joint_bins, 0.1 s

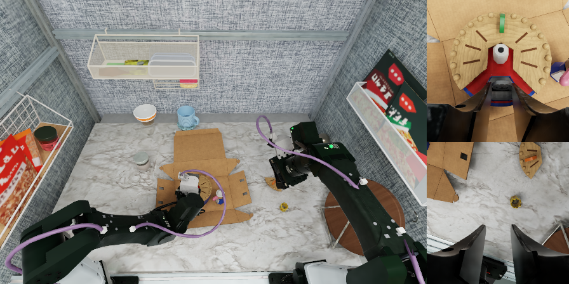R joints 7 77 73 -63 -7 -17, 272 -262 191, 38 18 -91, 42 -91 0, 32. L joints -58 94 36 20 -39 -28, 283 45 61, 87 -17 -47, -18 -98 2, 25. Camera -76 -17 806, 65 -2 -76, -2 -100 1

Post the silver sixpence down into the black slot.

128 128 128 128 128 128 95 126 130 124 137 124 129 0
